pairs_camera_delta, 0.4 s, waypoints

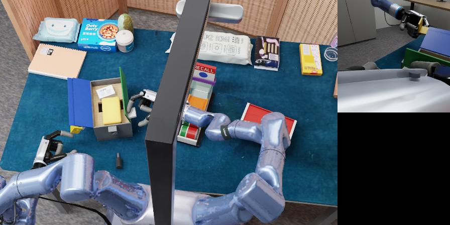R -117 15 1478, -76 64 -6, -62 -70 35, 52, tips -23 69 136, -29 140 136, -29 83 76, -47 87 73, -63 88 64. L -338 110 1462, 95 -31 7, -30 -81 50, 51, tips 33 73 136, 38 143 134, 36 85 76, 53 87 71, 71 91 66. Camera 1463, 0 -48 -87

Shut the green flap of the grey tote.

R: position x=-24 y=+2 z=+5 rotation rx=+9.5 ry=+4.1 rz=-15.5 grip=-3 thumb thumb_x=+0 thumb_y=+0 thumb_z=+0 index index_x=+0 index_y=+1 index_z=+0 middle middle_x=+0 middle_y=+0 middle_z=+0 ring ring_x=+0 ring_y=+0 ring_z=+0 little little_x=+0 little_y=+0 little_z=+0 | L: position x=+0 y=+0 z=+0 grip=-1
